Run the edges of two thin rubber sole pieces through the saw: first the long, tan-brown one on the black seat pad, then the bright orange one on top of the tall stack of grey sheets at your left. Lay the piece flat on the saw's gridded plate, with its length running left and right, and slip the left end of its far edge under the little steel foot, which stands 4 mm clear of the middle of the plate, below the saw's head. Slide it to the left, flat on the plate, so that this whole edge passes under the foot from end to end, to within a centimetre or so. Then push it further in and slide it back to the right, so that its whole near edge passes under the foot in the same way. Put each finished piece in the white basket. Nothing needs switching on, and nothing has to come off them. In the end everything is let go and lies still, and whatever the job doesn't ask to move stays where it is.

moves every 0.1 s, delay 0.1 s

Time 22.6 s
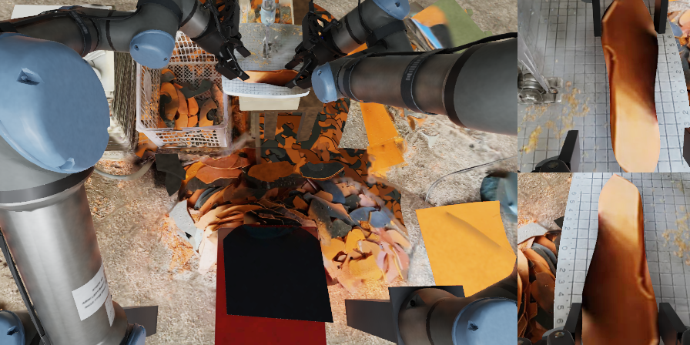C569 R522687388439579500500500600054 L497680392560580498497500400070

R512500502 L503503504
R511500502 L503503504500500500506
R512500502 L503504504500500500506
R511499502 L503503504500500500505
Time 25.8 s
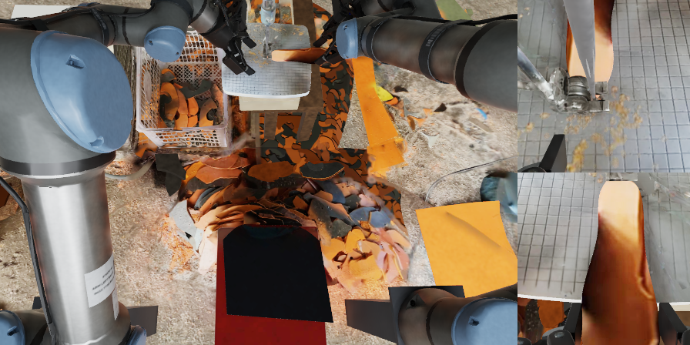C569 R542687408443582499498500600054 L501687402561579498497500400086

R492501491 L501502503
R492500491 L501502503
R492500492 L501502501
R491500492500501499490
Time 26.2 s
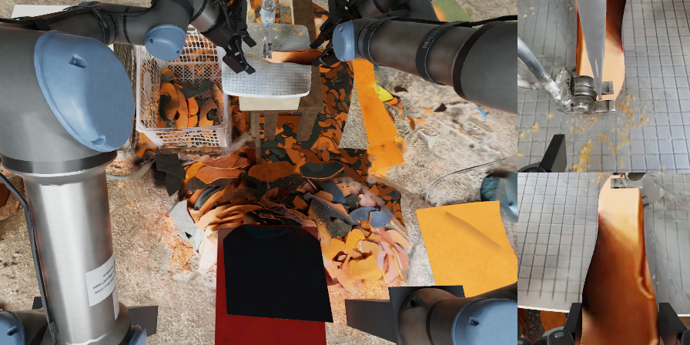C569 R540687406443582499498500600054 L501687403561579498497500400086

R486501491
R485501494
R483502496
R483502497
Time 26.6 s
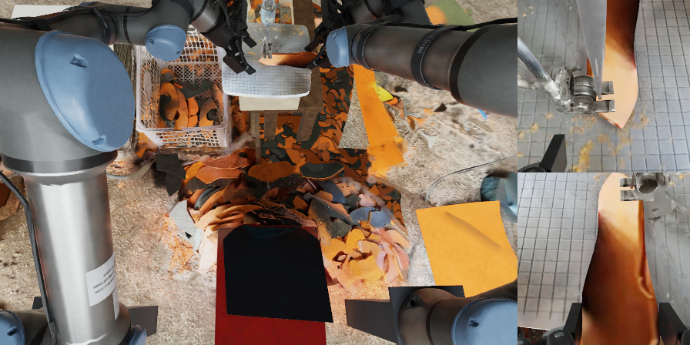C569 R536687404444583499499500600054 L501687403561579498497500400086

R488502498
R488502499
R486502499
R487502500
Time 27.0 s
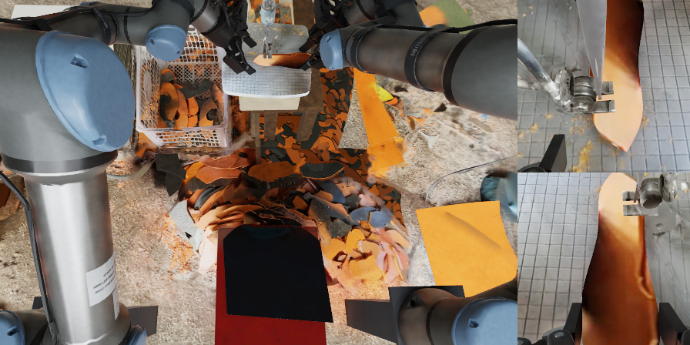C569 R532688404444583500499500600054 L501687403561579498497500400086

R488501500
R488501501
R488501501
R488500501
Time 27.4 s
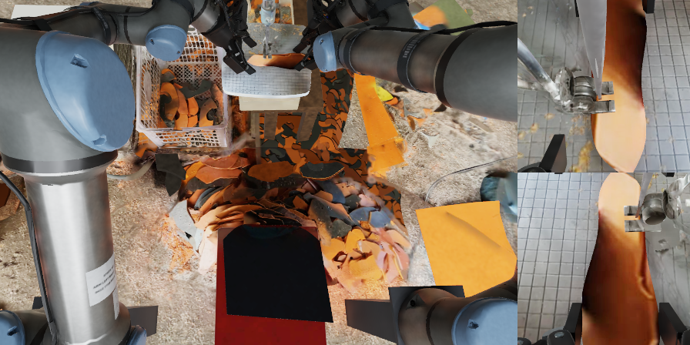C569 R528688404444583499499500600054 L501687403561579498497500400086

R489500501
R488500500500499500490
R490500501
R491500500
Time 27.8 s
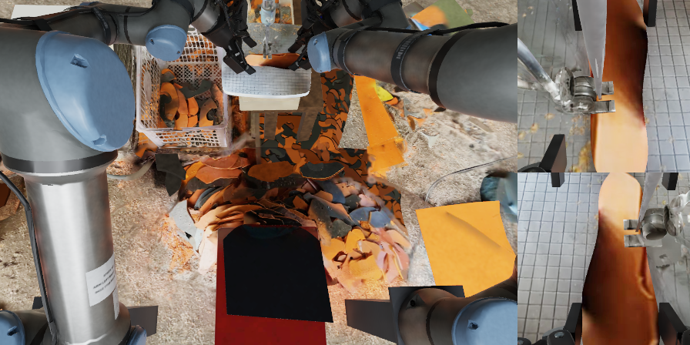C569 R525688404444583499499500600054 L501687403561579498497500400086

R491500500
R491500500
R491500501
R492500501
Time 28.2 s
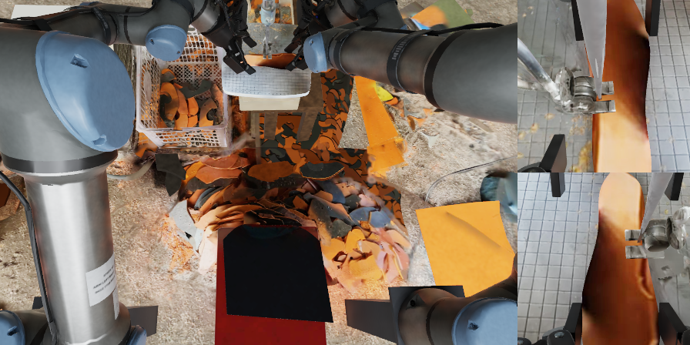C569 R522688404445583499499501600054 L501687403561579498497500400086

R494500501
R495499500
R495500500
R494500500
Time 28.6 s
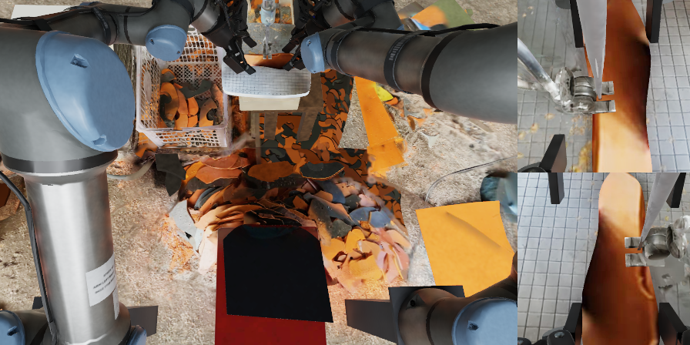C569 R521688404445583499499501600054 L501687403561579498497500400086

R494500500
R494500500
R495500500
R495500500501500500490
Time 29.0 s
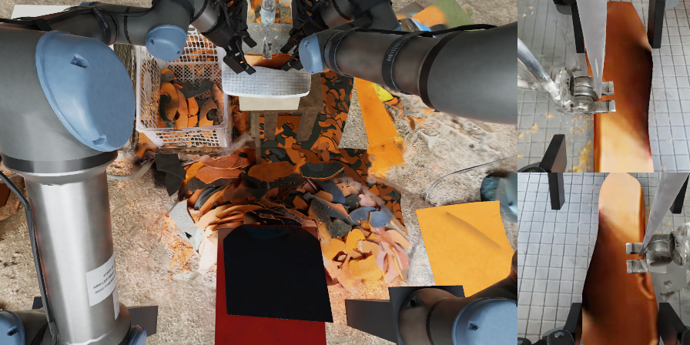C569 R519688403444583499499501600054 L501687403561579498497500400086

R495500500
R495500500
R496499500
R497499500500500500516
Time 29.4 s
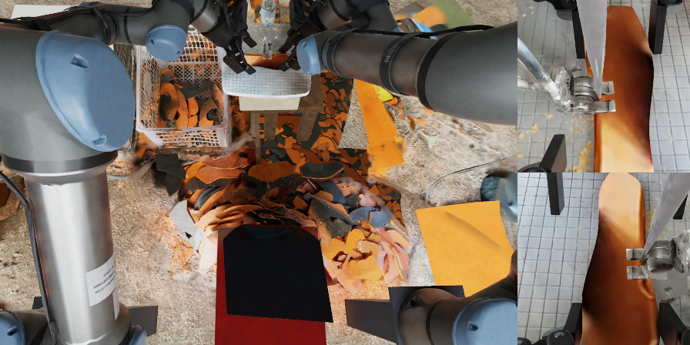C569 R518688403445583499499500600054 L501687403561579498497500400086

R498499500500500500516
R499500501500500500516
R499500501500500500509
hold
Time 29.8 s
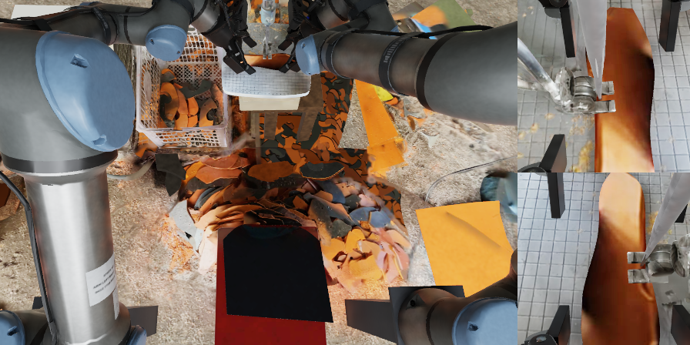C569 R517688403445583499499500600070 L501687403561579498497500400086

hold
hold
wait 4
R500499500500500500517
R500498500500500500517
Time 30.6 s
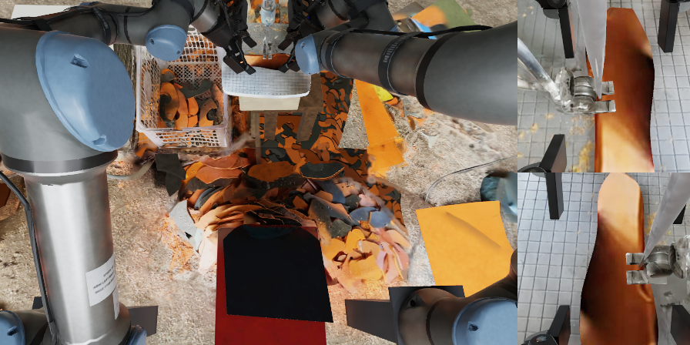C569 R517688403445583499499500600070 L501687403561579498497500400086

R500497500500500500517
R500496500500500500506
R500495500
R500495500
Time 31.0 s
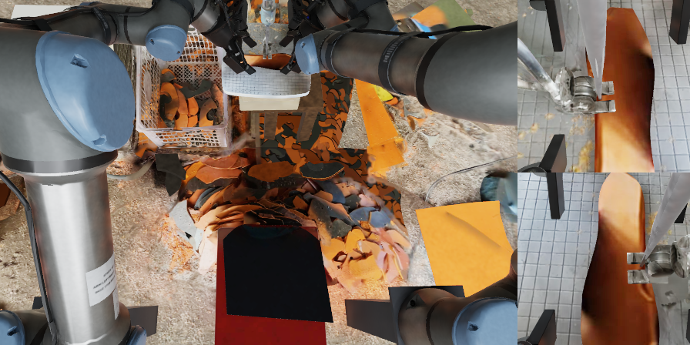C569 R517688403445584499499500600087 L501687403561579498497500400086

R500496501
R500497501
R500497501
hold
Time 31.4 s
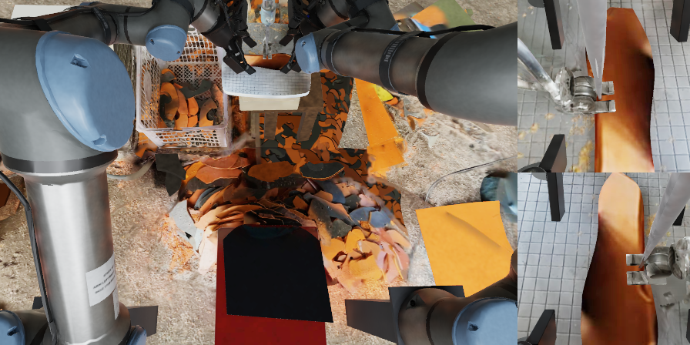C569 R517687403445583499499500600087 L501687403561579498497500400086

hold
hold
hold
L500500501500500500479
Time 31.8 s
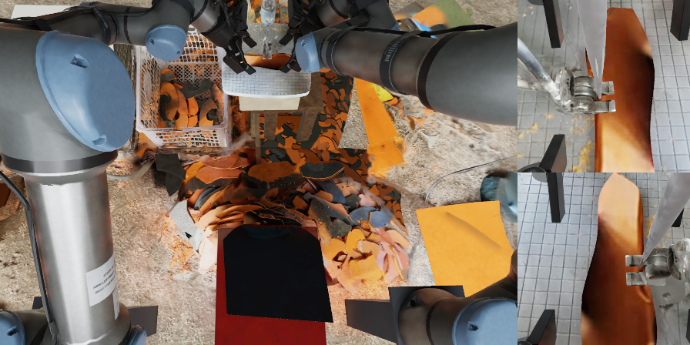C569 R517687403445583499499500600087 L501687403561579498497500400086

L500500502500500500479
L501500502500500500481
L501500502
L501500502
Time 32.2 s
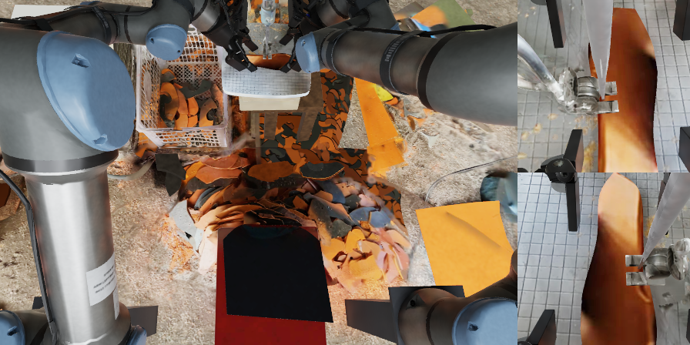C569 R517687403445583499499500600087 L502687404561579498497500400065

L501500502500500500472
L500501501500500500472
L500501500500500500474
L500500500500500500492
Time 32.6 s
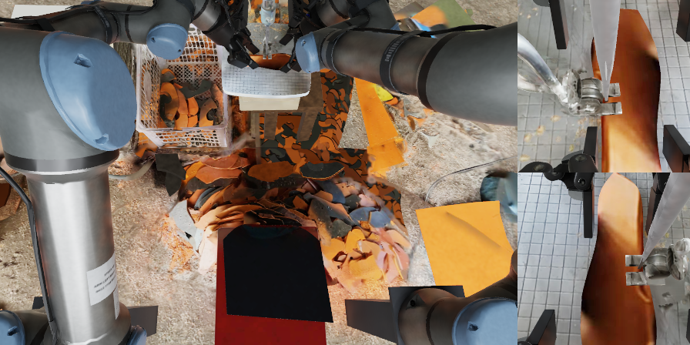C569 R517687403445583499499500600087 L502688404561579498497500400044

L500500500500500500494
L500500500500500500494
L500500500500500500494
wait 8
R500500501 L497499500
R500499503 L495498499
R500499506500500501500 L492499499
R500500506 L490499499500500501490
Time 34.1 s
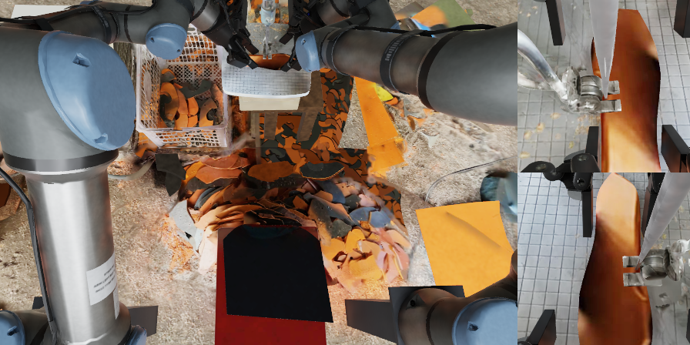C569 R517686404445583499499500600087 L501687404561579498497500400043

R501502506499500501500 L487499499500500502490
R500502506499500501500 L484499498
R501502505 L488499498
R500502505 L488499499
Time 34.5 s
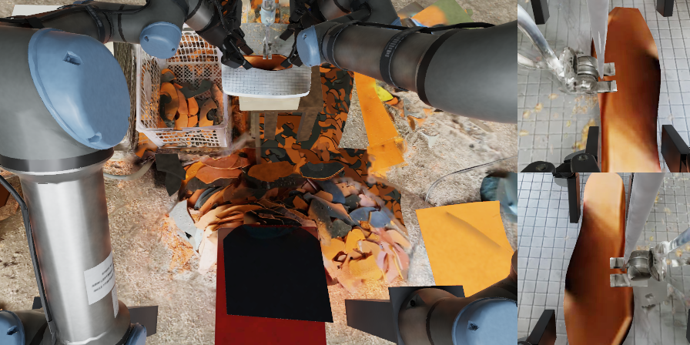C569 R517685407443582499499500600087 L497688403560580498497500400043

R501502506500501501500 L487498499500499501490
R500503505 L488498499
R500503505 L488498499
R500503506500500501500 L487499500
